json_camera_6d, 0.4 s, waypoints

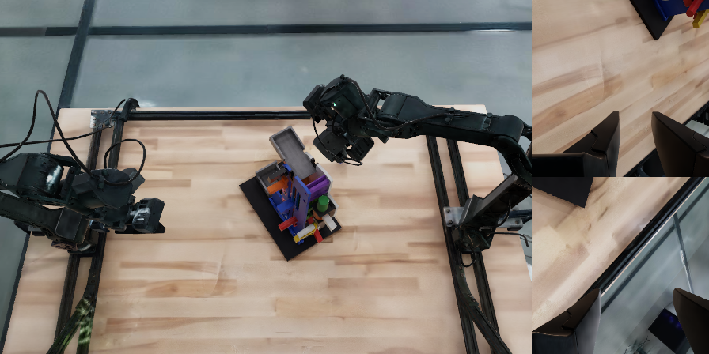R 130 -123 1005, -41 -9 91, -67 -65 -37, 49. L -217 105 860, 60 42 68, 77 -8 -63, 21. Camera 1041, -1 -43 -90
{"right": {"position": [0.130, -0.123, 1.005], "rotation": [-0.619, 0.758, -0.207, -0.669, -0.646, -0.367], "gripper": 0.049}, "left": {"position": [-0.217, 0.105, 0.860], "rotation": [0.213, -0.905, 0.369, 0.772, -0.076, -0.631], "gripper": 0.021}}

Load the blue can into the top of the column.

{"right": {"position": [0.167, -0.065, 1.069], "rotation": [-0.343, 0.938, 0.060, -0.920, -0.322, -0.222], "gripper": 0.050}, "left": {"position": [-0.217, 0.105, 0.860], "rotation": [0.213, -0.905, 0.369, 0.772, -0.075, -0.631], "gripper": 0.021}}
